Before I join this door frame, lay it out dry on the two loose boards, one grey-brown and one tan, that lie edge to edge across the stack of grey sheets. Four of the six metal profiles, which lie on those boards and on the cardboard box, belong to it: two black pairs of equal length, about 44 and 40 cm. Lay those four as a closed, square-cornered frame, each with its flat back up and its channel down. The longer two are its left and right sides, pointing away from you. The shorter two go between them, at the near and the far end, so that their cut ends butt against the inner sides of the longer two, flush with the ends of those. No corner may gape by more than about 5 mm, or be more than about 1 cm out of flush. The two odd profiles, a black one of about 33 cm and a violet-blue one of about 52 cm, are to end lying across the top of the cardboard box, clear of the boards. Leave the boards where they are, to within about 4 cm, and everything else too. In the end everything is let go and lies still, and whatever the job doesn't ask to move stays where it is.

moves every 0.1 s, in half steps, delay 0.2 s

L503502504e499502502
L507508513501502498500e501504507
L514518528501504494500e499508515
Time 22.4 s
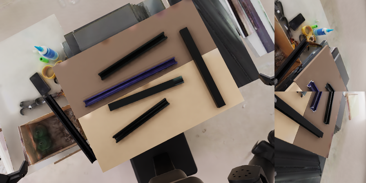C588 R622677284437558552564501577107e635687189 L372679190510559580599501487107e426682104

L525526543502508492500e498512524
L535532557501510489500e500516534
L546536570502512488500e501518541
L555538584502514488500e499520549
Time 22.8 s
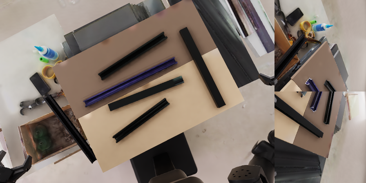C588 R622677284437558552564501577107e635687189 L376684197517558579598496482107e426684107

L568538593502518488500e499520556
L581536603500520487500e500520564
L593534609500522487500e501516571
L606528616501526489500e501514575
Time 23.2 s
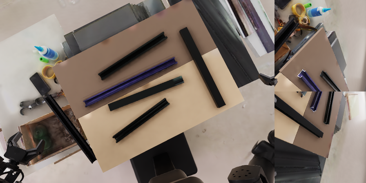C588 R622677284437558552564501577107e635687189 L389692215531556577595487471107e426687118

L617524615500528491500e502510581
L629518615499530493500e502506585
L638512610497532496500e503500588
L645506603496532500500e504492590
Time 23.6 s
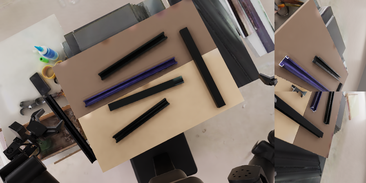C588 R622677284437558552564501577107e635687189 L412698237548554569587481454107e426689133

L648502593495532504500e506488590
L647502581496534507500e507482588
L644502570496534512500e508476586
L638504560496532516500e508470582
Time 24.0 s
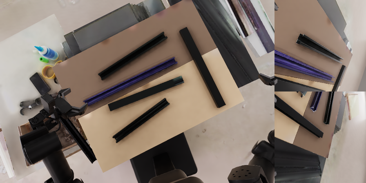C588 R622677284437558552564501577107e635687189 L441701256562557554575480436107e427687149

L628504548497530519500e510466578
L616508537496528520500e510464574
L603512528495526522500e511460569
L589514520496524525500e510460562
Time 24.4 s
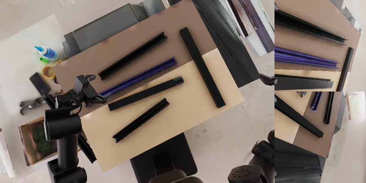C588 R622677284437558552564501577107e635687189 L467703265564566539562486423107e429682164

L572516514497522526500e509460555
L558518511497520526500e508460548
L544518508498516524500e509462543
L531516505499514522500e508466536
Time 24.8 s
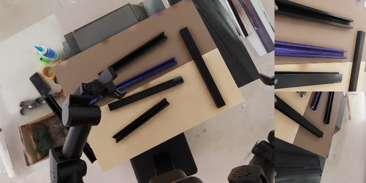C588 R622677284437558552564501577107e635687189 L482707268557578527551493414107e431675175

L520514504499510520500e507472529
L513512505499508518500e507476524
L509508505500506513500e505482516
L504504502501502507500e502488510
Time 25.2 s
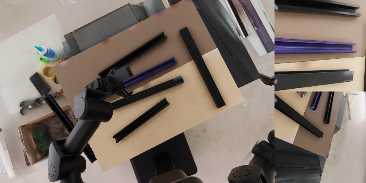C588 R622677284437558552564501577107e635687189 L487710269548585522544498410107e433669181

Le501494503
hold
hold
hold
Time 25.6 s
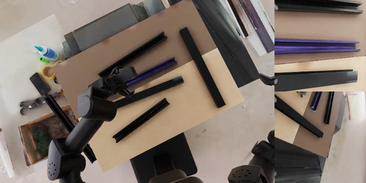C588 R622677284437558552564501577107e635687189 L488711269545586522544500410107e433668183

hold
L499510502500500500460
L500518500500500500460
L501524498500500500468
L501522498500500500488
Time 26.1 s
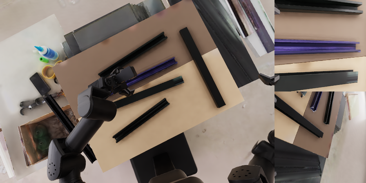C588 R622677284437558552564501577107e635687189 L488712269545587522544500410079e433668182

L501520498
L501518498
L501514498
L500512500
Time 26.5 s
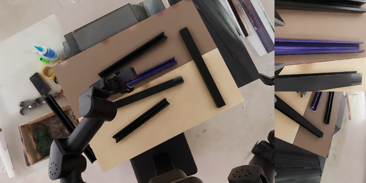C588 R622677284437558552564501577107e635687189 L488716269545587522544500410067e433670182

L502512501
L503514499
L503512499
L501512498
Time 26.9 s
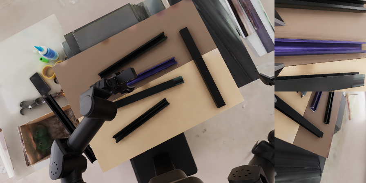C588 R622677284437558552564501577107e635687189 L488718269545587522544500410067e434670181

L503512499
L503512499
L502512501
L502512501
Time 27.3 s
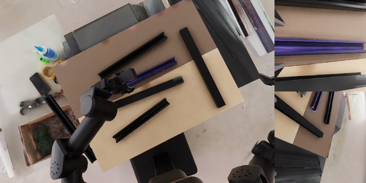C588 R622677284437558552564501577107e635687189 L488720269545587522544500410067e434671181

L501514498
L503512499
L501510498
L503506499
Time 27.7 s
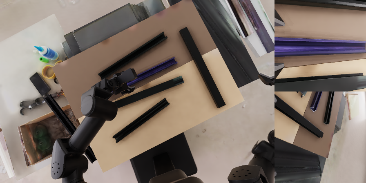C588 R622677284437558552564501577107e635687189 L488722269545587522544500410067e434672180

L503504499
hold
hold
L502502501500500500460
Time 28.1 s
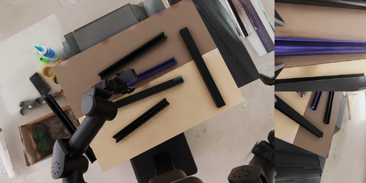C588 R622677284437558552564501577107e635687189 L488722269545587522544500410067e434672180

L500502500500500500460
L500500500500500500460
L500500500500500500463
L500500500500500500465
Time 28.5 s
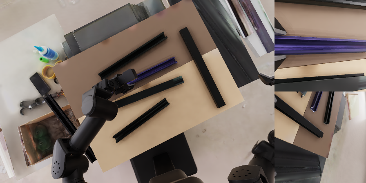C588 R622677284437558552564501577107e635687189 L488722269545587522544500410036e434673180

L500500500500500500465
L500500500500500500465
L500488500
L500476500
L500466500
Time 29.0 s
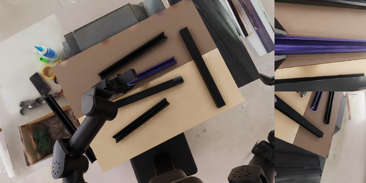C588 R622677284437558552564501577107e635687189 L488722268545587522544500410037e434672181

L499464502
L498464504
L499474502
L499474502
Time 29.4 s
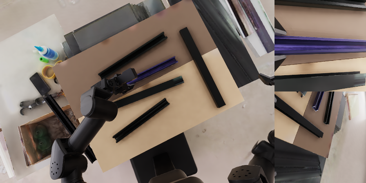C588 R622677284437558552564501577107e635687189 L488717268545587522544500410037e434670181

L500470500
L501464503
L500462504
L499462502
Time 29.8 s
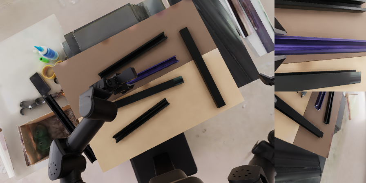C588 R622677284437558552564501577107e635687189 L488712268545587522544500410037e433668182

L499474502
L499488502
L500496500
L500496500
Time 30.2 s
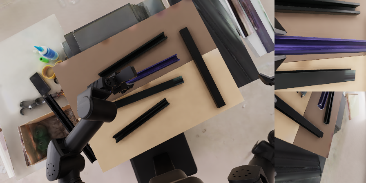C588 R622677284437558552564501577107e635687189 L488708268545587522544500410037e433666183

L500496500
L500496500
hold
hold
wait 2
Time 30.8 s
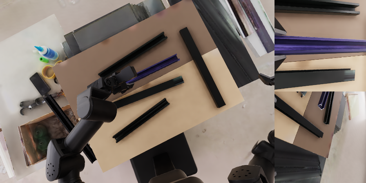C588 R622677284437558552564501577107e635687189 L488707268545586522544500410037e431667181

L488498496499496497490e493504492
L456498485500488491490e475516466
L408498469503476486490e452530429
L363498451503464486490e436536395
L336494433505460491490e433528375
L332488419505462498490e438516367
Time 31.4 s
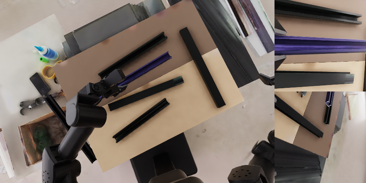C588 R622677284437558552564501577107e635687189 L473705263548582531556498417037e424670170

L346484415504466505490e447500374
L379484426504474509490e462490398
L427490450502486508490e478490436
L472500476500494504490e491496470
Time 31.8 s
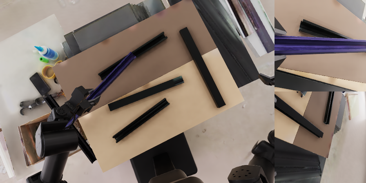C588 R622677284437558552564501577107e635687189 L442701248538581544574502433037e414671150

L495504493
hold
hold
hold
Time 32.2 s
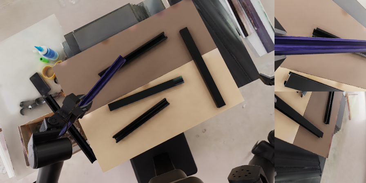C588 R622677284437558552564501577107e635687189 L439701245535582545576504435037e412671143

L491504500501498498490e500502496
L472512497500488496490e501506485
L443524492499476493490e502510471
L414536483498464490490e502512458
L385546468497454489490e502514445
L363554451496446491490e504512434
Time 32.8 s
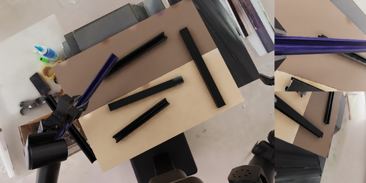C588 R622677284437558552564501577107e635687189 L429704244532580551584500446037e413672138

L349560430493440492490e505508428
L338562409492438494490e505502423
L335558389490436497490e506496421
L339550373489438499490e505490423
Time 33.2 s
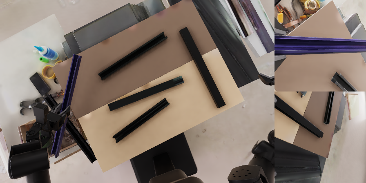C588 R622677284437558552564501577107e635687189 L400714233514580558599494484037e413673126

L350538365488442501490e507484429
L365528366487446502490e505480437
L387516376488454505490e504478446
L408508392491462504490e503478456
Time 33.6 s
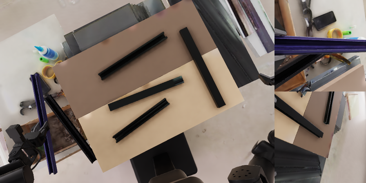C588 R622677284437558552564501577107e635687189 L367722205487584553595496530036e414670111

L434502415492472502490e502482467
L460500447495484502490e501488480
L485500478497494501490e500496491
L497502494
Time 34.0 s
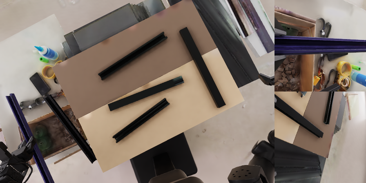C588 R622677284437558552564501577107e635687189 L356722191478586546589499545036e415668106

hold
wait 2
L500510500
L500518500
L500520500
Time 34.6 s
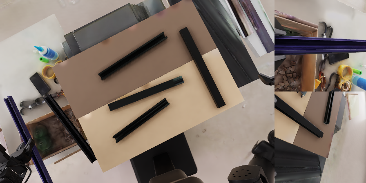C588 R622677284437558552564501577107e635687189 L356722191477586546589500545036e415667105

L500518500
L500518500
L500518500
L501516498e498492495
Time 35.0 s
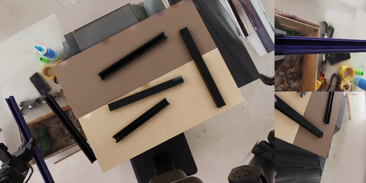C588 R622677284437558552564501577107e635687189 L356726191477586545589500545036e415668105

L501512498e498492495
L497512496
L498512499
L500510500
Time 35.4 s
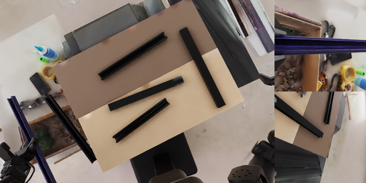C588 R622677284437558552564501577107e635687189 L356728191477586546589500545036e415668104

L499510502
L499510502
L500510500
L500510500
